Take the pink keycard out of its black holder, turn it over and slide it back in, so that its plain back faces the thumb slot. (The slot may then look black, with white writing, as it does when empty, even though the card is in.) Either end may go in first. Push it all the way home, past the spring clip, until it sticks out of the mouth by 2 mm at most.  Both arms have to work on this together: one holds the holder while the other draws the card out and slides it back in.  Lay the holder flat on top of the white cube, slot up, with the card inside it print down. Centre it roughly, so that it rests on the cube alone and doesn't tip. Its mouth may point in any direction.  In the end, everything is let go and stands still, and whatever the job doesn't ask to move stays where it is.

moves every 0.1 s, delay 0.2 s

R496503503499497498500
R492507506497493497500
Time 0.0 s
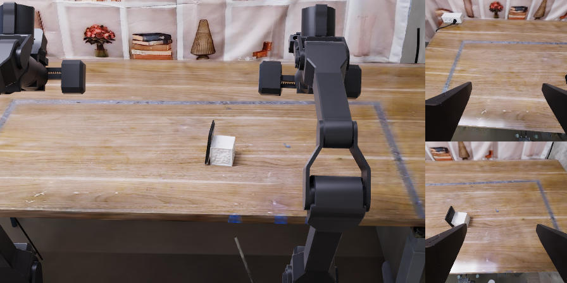C535 R546644504503563577600502495087 L419643506500563578600500499087

R490508507497491496500
R490507507497491496500
R489507507497491496500
R489507508498492496500
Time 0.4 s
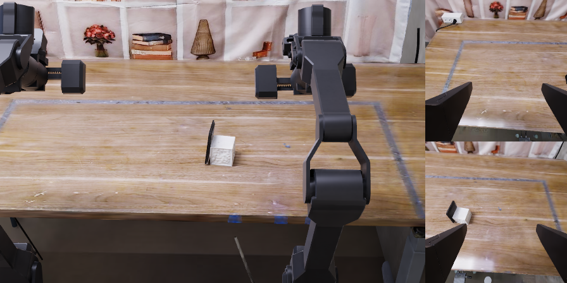C535 R543647506499566575600498503087 L419643506500563578600500499086

R489507507498491497500
R490506507497491497500
R490506508497491496500
R489507508498491496500
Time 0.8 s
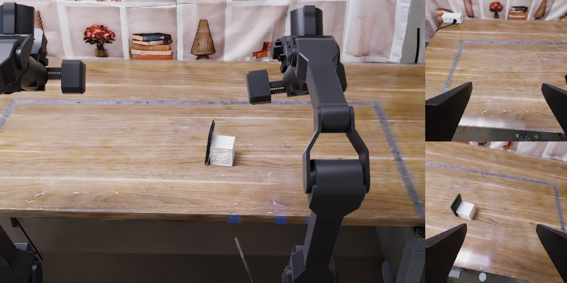C535 R539650509493569572599494516087 L419643506500563578600500499086

R489507508498491496500
R489507507498491497500
R494504504499495498500
R494505504499495498500
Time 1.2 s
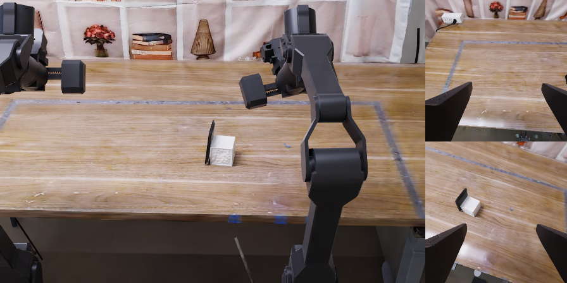C535 R535654512488573568595489528087 L419643506500563578600500499086

R491506506498493497500
R489507508498491497500
R489507507498491497500
R493504505499494498500
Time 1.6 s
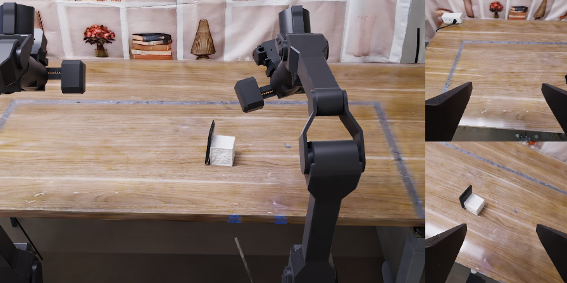C535 R532656514485575565592487537087 L419643506500563578600500499086

R493504505499494498500
R491506506499493498500
R490507508499491497500
R490507507498491497500
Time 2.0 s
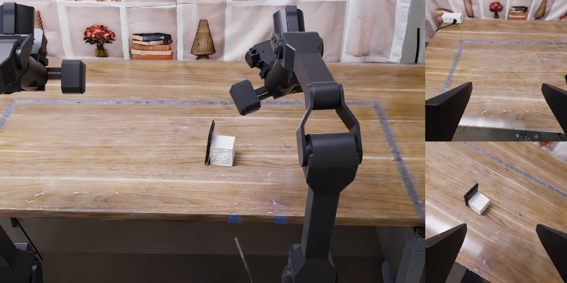C535 R529659516481577561588485545087 L419643506500563578600500499086

R493504505499494498500
R492505505499494498500
R491505507499492498500
R489507507499491498500
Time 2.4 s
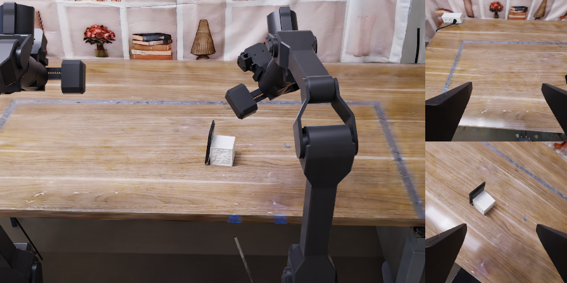C535 R525662519478579557582483555087 L419643506500563578600500499086

R490507507499491497500
R492505505499494498500
R492505506499494499500
R491506507499492498500
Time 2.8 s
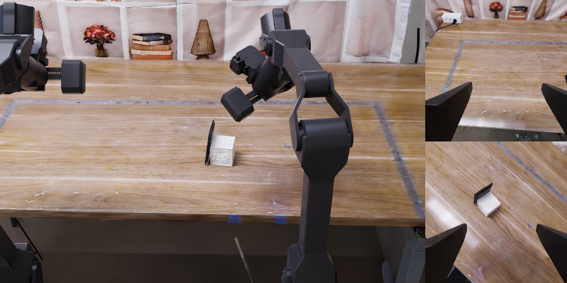C535 R521665522474581553575482564087 L419643506500563578600500499086

R490507508499491498500
R489507507499491498500
R492505505499494499500
R493505506499494498500
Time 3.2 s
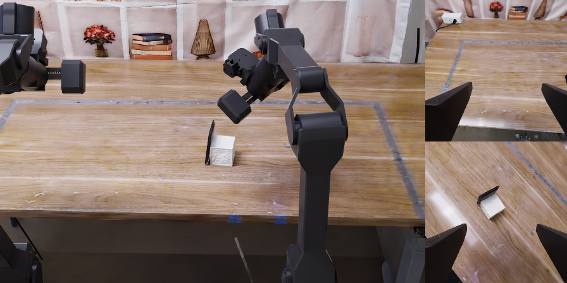C535 R518668524471583548567482572087 L419643506500563578600500499086

R491506506499492498500
R490507507499491498500
R489507507499491499500
R492505506500493499500
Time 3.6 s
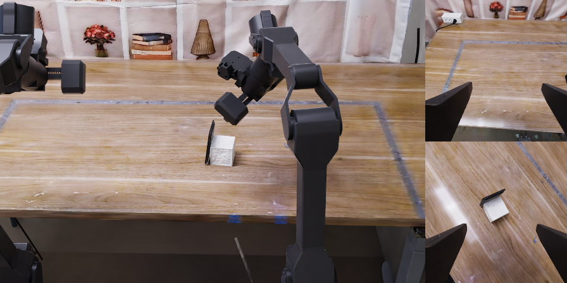C535 R514671527468584544559482578087 L419643506500563578600500499086

R492505506500493499500
R490506507499492499500
R489507507499491499500
R489508507499491499500
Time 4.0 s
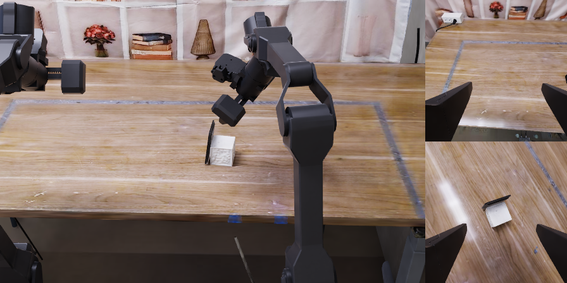C535 R511673529465585539550482584087 L419643506500563578600500499086

R492506506500493499500
R492505506500494499500
R491506506500493499500
R491506506500493499500
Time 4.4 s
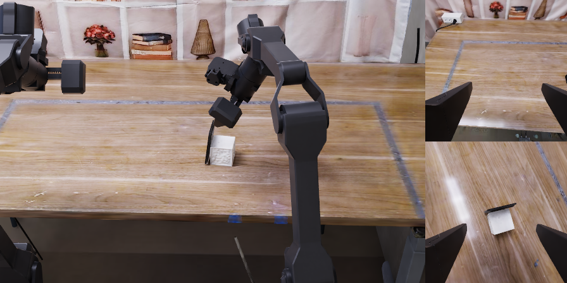C535 R507676532462586534541482590087 L419643506500563578600500499086

R492506505499493500500
R493504505499494500500
R494504505500495500500
R495502504500496499500
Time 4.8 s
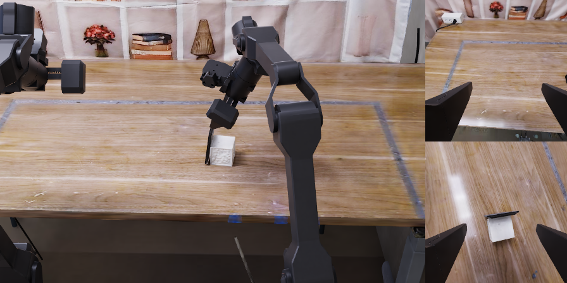C535 R504679534460587530532483593087 L419643506500563578600500499086

R496503503500497499500
R495502503500496500500
R496502503500496500500
R496502503500497500500
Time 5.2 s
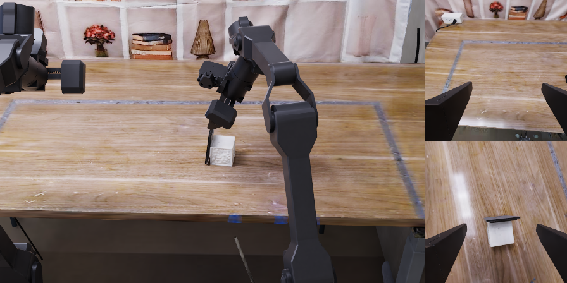C535 R502681536459587527527483595087 L419643506500563578600500499086

R496502502500497500500
R496503503
R497502502500497500500
R497501502
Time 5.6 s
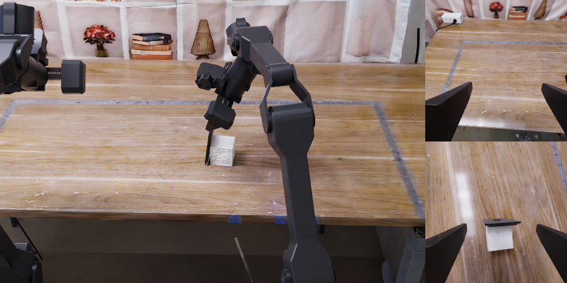C535 R500682537458587525523484596087 L419643506500563578600500499086

R496501502500497500500
R496502503500497500500
R496501503501497500500
R497502502500497500500
